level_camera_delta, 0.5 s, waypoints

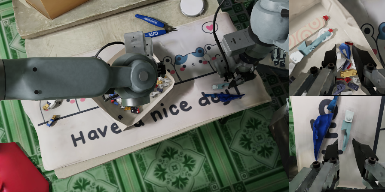R 232 965 340, -12 98 -14, -34 9 94, 21. L 23 961 381, 15 90 40, 98 -18 3, 22. Camera 980, 0 95 30, 100 0 0

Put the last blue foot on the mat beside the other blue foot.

R500496500500500500502 L500496500500499500478
